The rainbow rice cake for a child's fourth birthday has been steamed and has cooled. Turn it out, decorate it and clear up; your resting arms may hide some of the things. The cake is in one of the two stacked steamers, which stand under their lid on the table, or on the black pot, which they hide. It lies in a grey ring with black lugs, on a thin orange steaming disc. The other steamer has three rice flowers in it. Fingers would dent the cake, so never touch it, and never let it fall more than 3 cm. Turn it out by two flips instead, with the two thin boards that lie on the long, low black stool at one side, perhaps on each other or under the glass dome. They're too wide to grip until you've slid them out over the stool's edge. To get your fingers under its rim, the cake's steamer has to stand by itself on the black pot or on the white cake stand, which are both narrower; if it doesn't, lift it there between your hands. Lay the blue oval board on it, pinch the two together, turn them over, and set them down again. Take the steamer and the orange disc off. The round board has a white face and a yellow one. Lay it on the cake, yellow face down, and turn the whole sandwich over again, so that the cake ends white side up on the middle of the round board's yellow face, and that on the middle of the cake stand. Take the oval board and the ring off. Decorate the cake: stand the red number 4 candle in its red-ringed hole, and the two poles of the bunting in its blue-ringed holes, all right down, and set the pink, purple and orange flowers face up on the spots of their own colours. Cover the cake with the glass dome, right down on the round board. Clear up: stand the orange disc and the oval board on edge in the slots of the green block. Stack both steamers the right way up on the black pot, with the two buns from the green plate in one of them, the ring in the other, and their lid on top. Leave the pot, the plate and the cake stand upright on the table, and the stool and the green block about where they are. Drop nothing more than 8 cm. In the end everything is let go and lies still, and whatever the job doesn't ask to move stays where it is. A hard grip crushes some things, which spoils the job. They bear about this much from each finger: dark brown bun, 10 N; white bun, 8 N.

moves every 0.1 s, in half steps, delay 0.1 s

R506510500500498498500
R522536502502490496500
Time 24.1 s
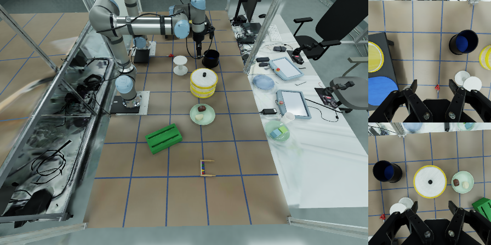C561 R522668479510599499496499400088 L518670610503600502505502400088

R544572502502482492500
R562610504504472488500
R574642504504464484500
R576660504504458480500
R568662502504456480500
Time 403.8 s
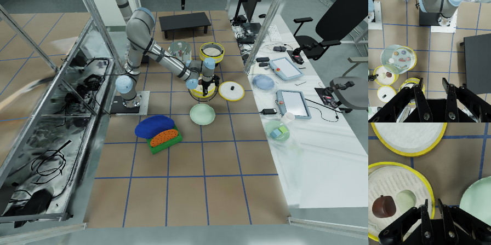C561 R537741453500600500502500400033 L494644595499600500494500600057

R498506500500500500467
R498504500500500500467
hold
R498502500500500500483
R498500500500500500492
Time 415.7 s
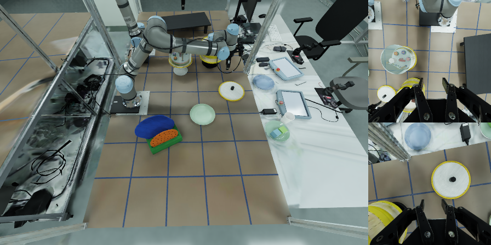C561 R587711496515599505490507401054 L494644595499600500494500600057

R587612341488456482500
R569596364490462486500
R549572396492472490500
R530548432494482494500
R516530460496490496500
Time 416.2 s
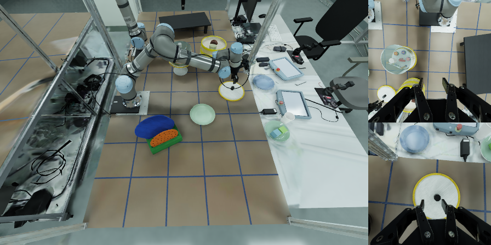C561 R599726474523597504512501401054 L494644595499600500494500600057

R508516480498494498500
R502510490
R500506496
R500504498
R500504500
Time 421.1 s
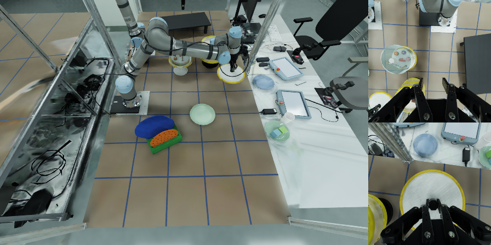C561 R593706489523597504516500401027 L494644595499600500494500600057

R468382570
R466376574
R464370578
R461356586
R468382570
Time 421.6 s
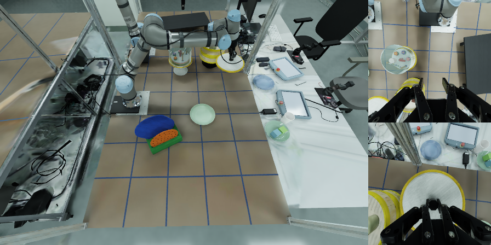C561 R588688500523597504516500401027 L494644595499600500494500600057

R476414550
R486446528
R492468514
R496480508
R498486504
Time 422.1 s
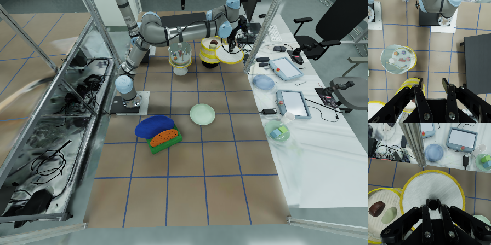C561 R585677507523597504516500401027 L494644595499600500494500600057

R498488502
R498488502
R500490502
R500492502
R500494500
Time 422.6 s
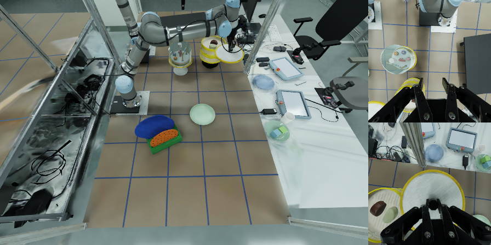C561 R584676508523597504516500401027 L494644595499600500494500600057

R500494500
R500494500
R500494500
R500494500
R500494500
R500494500
R500494500
R500496500
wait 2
R478510568500486500490
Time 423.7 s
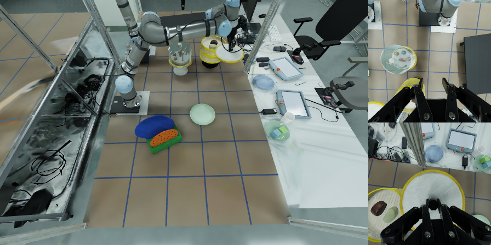C561 R584675507524597504516500401027 L494644595499600500494500600057

R423530710500454500490
R423530706500456500490
R364552815500430500490
R386548749500444502490
R411538687500458502490
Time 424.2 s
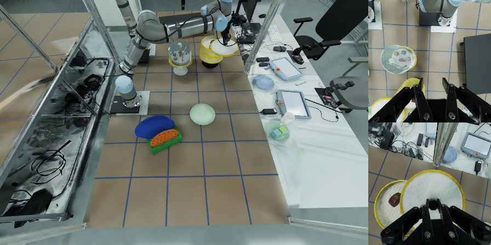C561 R575677533524597508534500406027 L494644595499600500494500600057

R407536673500460502490
R433528616500474502490
R451522584500482500490
R470518550500488500490
R484516526500494500490
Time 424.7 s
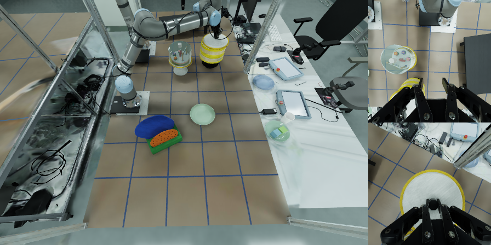C561 R563680556522597513551500414027 L494644595499600500494500600057

R492512512
R496512506
R498510502
R500508502
R500506502
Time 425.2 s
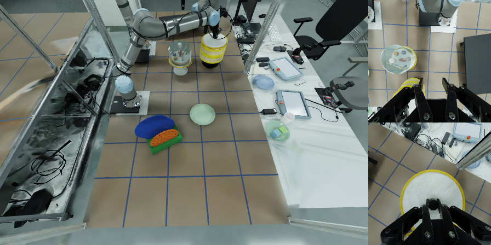C561 R562681559522597513553500415027 L494644595499600500494500600057

R500506502
R500506502
R500506502
R498508500
R498508500
R498508500
R500508500
R500506500
R500504500
R500504500
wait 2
R500504500
R500506500
R502508500
R502508502
R502508502
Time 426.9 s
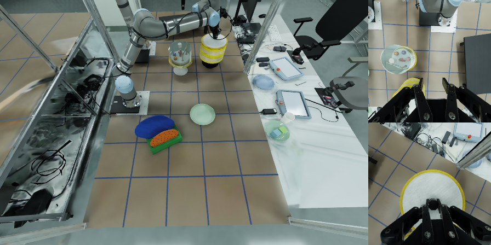C561 R562682559521597513553500415027 L494644595499600500494500600057

R502508502
R502508502
R502506502
R502506500
R502506500
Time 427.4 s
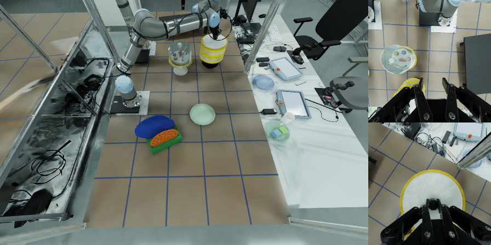C561 R562684559521597513553500415027 L494644595499600500494500600057

R502508500
R502508500
R502508502
R502508502
R502508500
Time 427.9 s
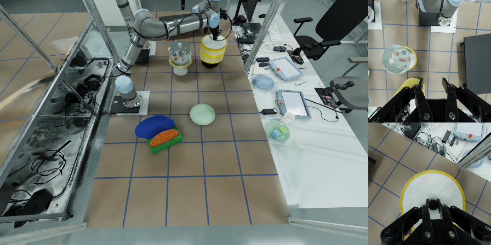C561 R562685559521597513553500415027 L494644595499600500494500600057

R500508500
R500508500
R500508500
R500508500
R500500500
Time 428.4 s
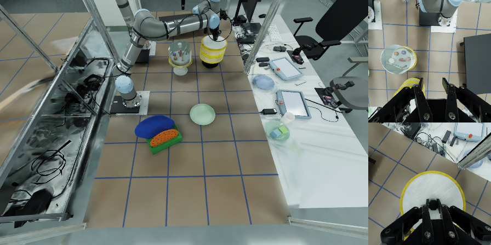C561 R562686559522597513553500415027 L494644595499600500494500600057

hold
R500498500
R500496500
hold
hold
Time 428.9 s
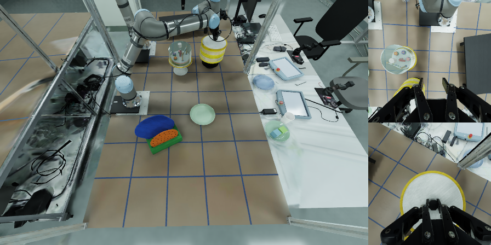C561 R562686559521597513553500415027 L494644595499600500494500600057

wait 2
R498496498
R498498496
R496498496
R494498494
R494496492
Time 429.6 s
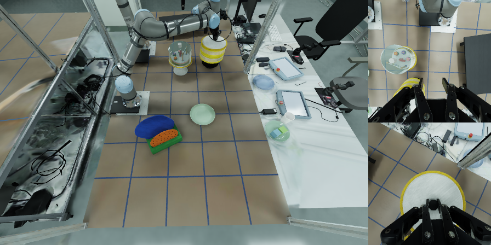C561 R562686559521597513553500415027 L494644595499600500494500600057

R494496492
R496496494
R496496494
R498496496
R498496496
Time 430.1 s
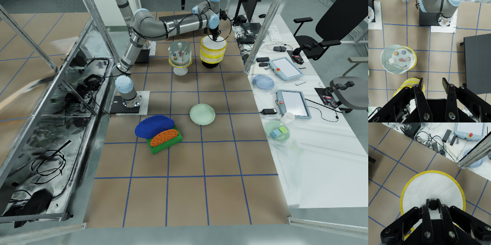C561 R561686559521597513553500415027 L494644595499600500494500600057

R500496496
R500496496
R500496496
R500496496
R500496498
R500496498
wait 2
R500500500
R500502500
R500504500
R500506500
R500508500
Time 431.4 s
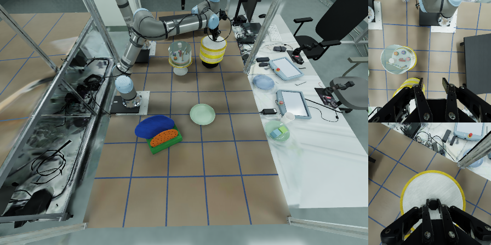C561 R561686558521597513553500415027 L494644595499600500494500600057

R500508500
R500510500
R500510500
R500500500
hold
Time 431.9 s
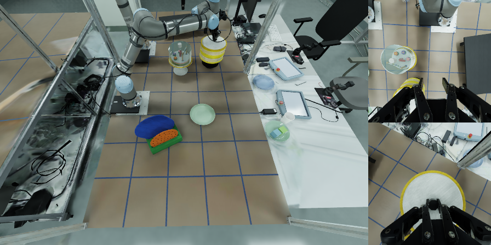C561 R561686558522597513553500415027 L494644595499600500494500600057

hold
hold
hold
hold
hold
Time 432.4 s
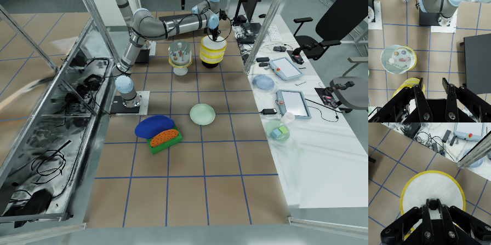C561 R561685558521597513553500415027 L494644595499600500494500600057

R502504500
R500504500
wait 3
R500504502502500498490
R500504502504500496490
R500506502506500496490
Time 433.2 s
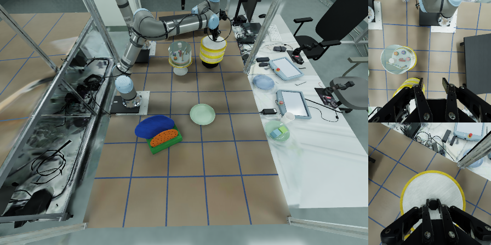C561 R561686558521597513553500415027 L494644595499600500494500600057

R500500500500500500490
R500500500500500500490
R500498500
hold
hold
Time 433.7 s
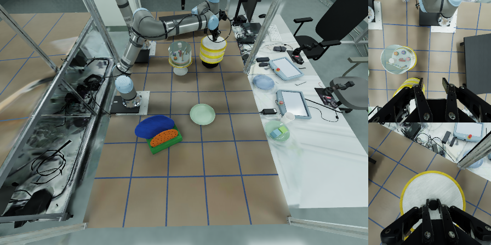C561 R562686558522596514553500415027 L494644595499600500494500600057

hold
hold
R498500500500500500527
R498500500500500500527
R498500500500500500527
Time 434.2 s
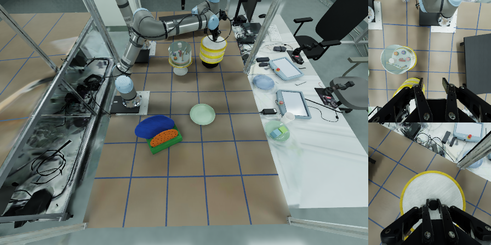C561 R562686558522596514553500415027 L494644595499600500494500600057

R498500500500500500527
R498500500500500500519
R500500500500500500505
hold
hold
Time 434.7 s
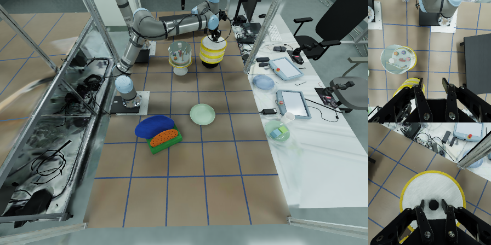C561 R562686558522597514553500415054 L494644595499600500494500600057

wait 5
R500458500
R500418500
R498422500
R498438500
R498464500
R498482500
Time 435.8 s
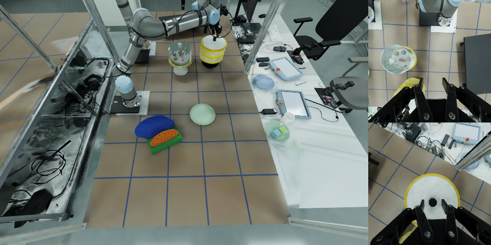C561 R562678558522596514553500415054 L494644595499600500494500600057

R498492500
hold
hold
hold
hold
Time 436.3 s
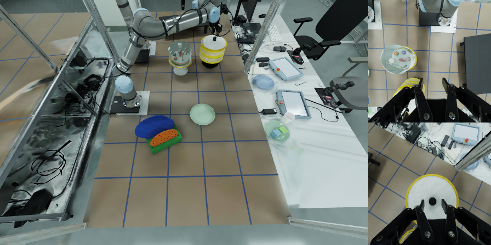C561 R562676558522596514553500415054 L494644595499600500494500600057

R500510500
R500518500
R498526500
R498528500
R498528500
R498526500
R498524500
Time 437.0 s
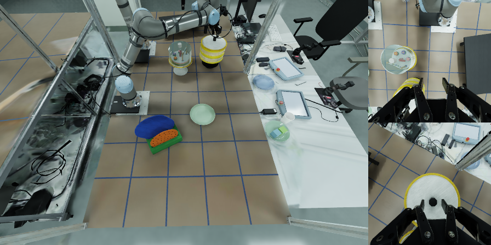C561 R561679558522596514553500415054 L494644595499600500494500600057

R498522500
R500520500
R500520500
R500518500
R500516498
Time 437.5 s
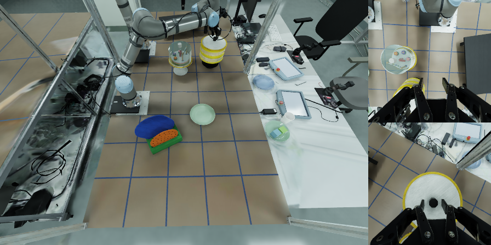C561 R561682559522596514553500415054 L494644595499600500494500600057

R498516498
R498514498
R500512498
R500510500
R500510500
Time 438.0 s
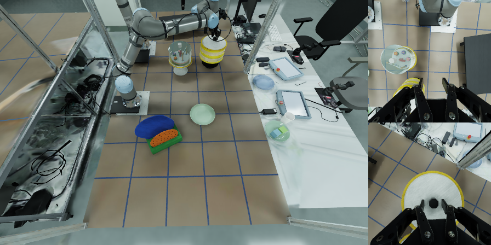C561 R561684558522596514553500415054 L494644595499600500494500600057

R500510500
R500510500
R500510500
R500510500
R500508500
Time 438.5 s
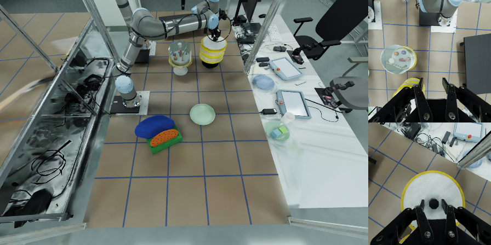C561 R561685558522596514553500415054 L494644595499600500494500600057

R500506498
R500504498500500500460
R500504498500500500460
R500504500500500500460
hold
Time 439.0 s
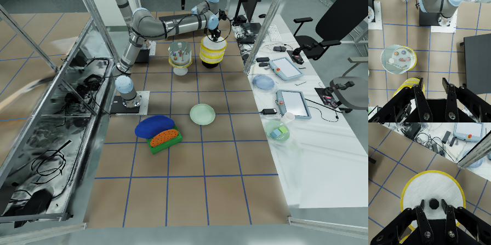C561 R561686558522596514553500415046 L494644595499600500494500600057

R500502500500500500462
R500502500500500500473
R500502500500500500474
R500500500500500500474
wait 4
R498500498
R496500498
R496500498
R494500496
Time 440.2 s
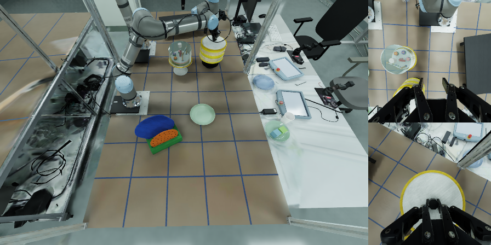C561 R561686558522596514553500415027 L494644595499600500494500600057

R494500496
R496500496
hold
hold
hold
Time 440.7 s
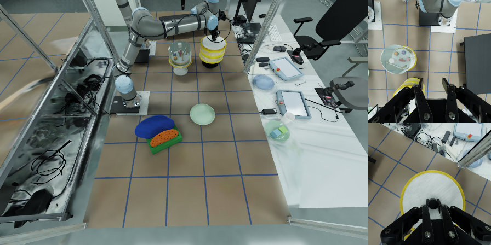C561 R560686558523596514553500415027 L494644595499600500494500600057

hold
R500502500
R500504500
R500506500
R500508500
R500508500
R500510500
R500510500
R500500500
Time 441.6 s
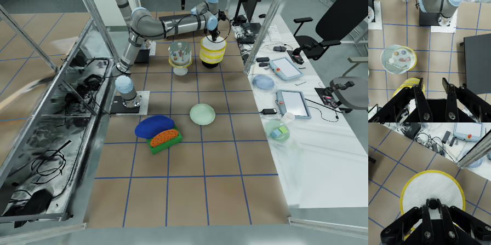C561 R560686558523596514553500415027 L494644595499600500494500600057

hold
hold
hold
hold
hold
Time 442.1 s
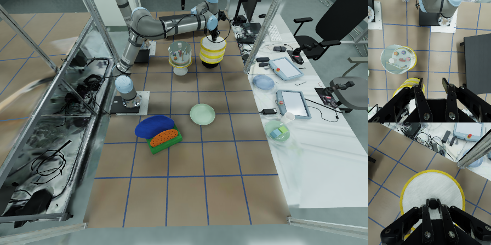C561 R560686558523596514553500415027 L494644595499600500494500600057

hold
R502504502
hold
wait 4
R498500500500500498527
R498500500500500498527
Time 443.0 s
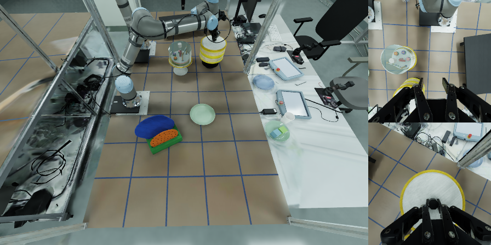C561 R560686558522596514553500415027 L494644595499600500494500600057

R498500500500500498527
R498500498500500500527
R498498498500500500519
R500496498
R500494498
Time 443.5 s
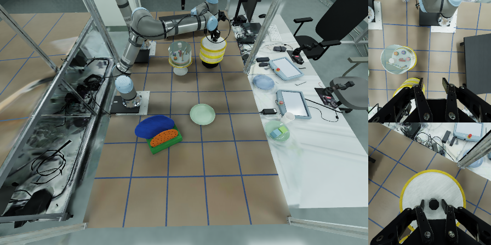C561 R560687558523596514553500415054 L494644595499600500494500600057

R500496498
R500496498
R500496498
R500496500
R500496500
R500496500
R500466500
R500434498
R498432488
R496438478
R494450468
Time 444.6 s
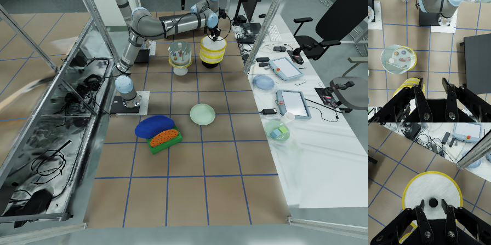C561 R560682558523596514553500415054 L494644595499600500494500600057

R492462462
R492468458
R490474456
R492480464
R492480464
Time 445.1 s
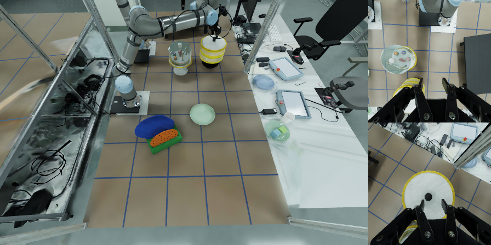C561 R559676552523596514553500415054 L494644595499600500494500600057

R492480464
R492478460
R490478458
R490476456
R490476456
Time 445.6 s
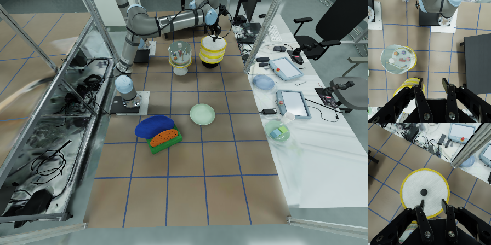C561 R558673547523596514553500415054 L494644595499600500494500600057

R492480464
R492480464
R492480462
R492480460
R492478458
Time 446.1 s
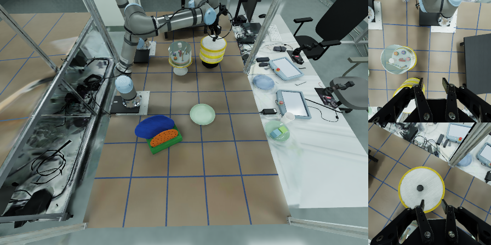C561 R557670541523596514553500415054 L494644595499600500494500600057

R492478458
R492480460
R492482462
R492482466
R492484470
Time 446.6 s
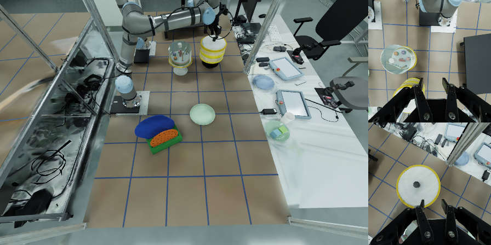C561 R556667535523596514553500415054 L494644595499600500494500600057

R492486472
R494486474
R494488476
R496490480
R496490482
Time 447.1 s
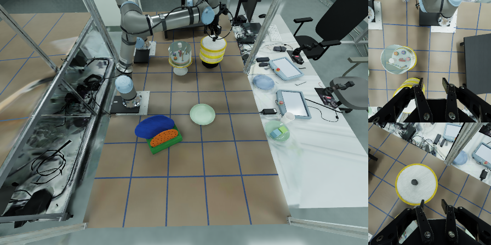C561 R555664531523596514553500415054 L494644595499600500494500600057

R496492484
R496492484
R496492486
R496494486
R496494488
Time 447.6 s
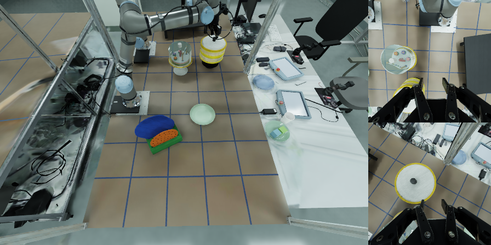C561 R554663529523596514553500415054 L494644595499600500494500600057

R498494490
R498496490
R498496490
R498496492
R498496492
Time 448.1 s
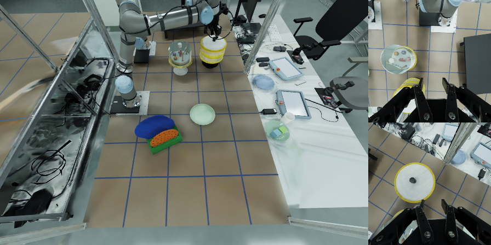C561 R554662527523596514553500415054 L494644595499600500494500600057

R498496492
R498496492
R498496492
R496496492
R496496490
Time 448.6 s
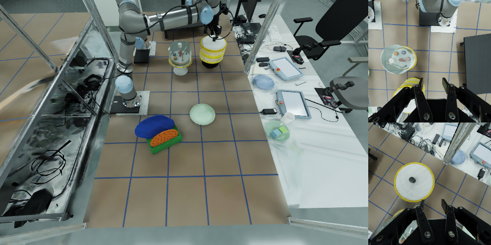C561 R554662526523596514553500415054 L494644595499600500494500600057

R498496492
R498498494
R498498496
hold
hold
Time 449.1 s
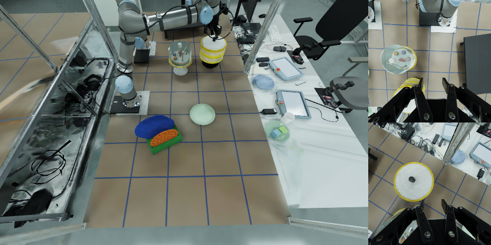C561 R553661525523596514553500415054 L494644595499600500494500600057

hold
hold
hold
hold
hold
